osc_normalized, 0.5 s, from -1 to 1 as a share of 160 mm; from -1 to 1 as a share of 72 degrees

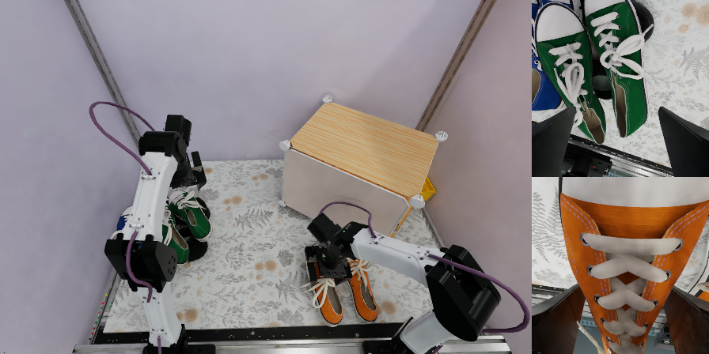R 192 -118 57, 7 13 -99, 7 -99 -13, 74. L 398 308 268, 39 23 -89, 36 -93 -8, 86. Camera -110 64 894, 66 -1 -75, -2 -100 0

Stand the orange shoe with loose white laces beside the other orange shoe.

[0.000, 0.000, 0.000, 0.000, 0.000, 0.000, 0.22, 0.050, 0.047, -0.260, -0.021, 0.000, 0.084, -0.99]
